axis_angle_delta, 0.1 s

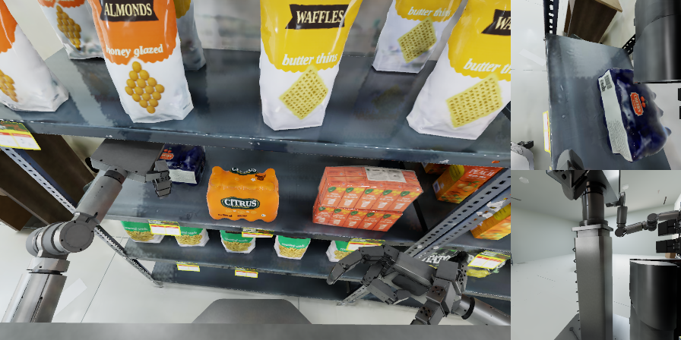R 136 -263 165, -74 67 1, -43 -50 75, 128, tips -102 -12 161, -186 -149 141, -165 -174 143, -51 -79 41, -35 -101 41. L 497 290 153, 10 22 -97, 84 50 20, 161, tips -106 7 160, -200 183 119, -177 207 119, -46 83 41, -29 104 41. Base. Head 0 50. Camera 37 -2 706, 65 -1 -76, 0 -100 1

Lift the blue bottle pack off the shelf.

right position: 0.0 0.0 0.0; gripper: 12.6; thumb: 0.0 0.1 0.0; ring: 0.0 0.0 0.1; little: 0.0 0.0 0.0
left position: 0.0 0.0 0.0; rotation: 0.04 0.25 -0.97 0.1; gripper: 16.1; thumb: 0.1 0.0 0.0; index: 0.0 0.0 0.0; middle: 0.0 0.0 0.0; ring: 0.0 0.0 -0.1; little: 0.0 0.0 -0.1
base: 0.3 -0.9 0.5
